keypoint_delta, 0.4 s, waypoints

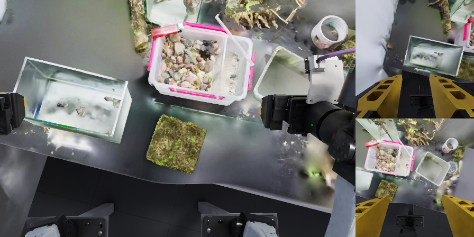R 260 549 141, -2 87 49, 100 0 3, 93. L -291 559 137, -2 89 45, 100 2 0, 48. Camera 863, 6 98 20, 100 -6 0

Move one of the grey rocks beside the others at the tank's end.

L483535533525508456557502515
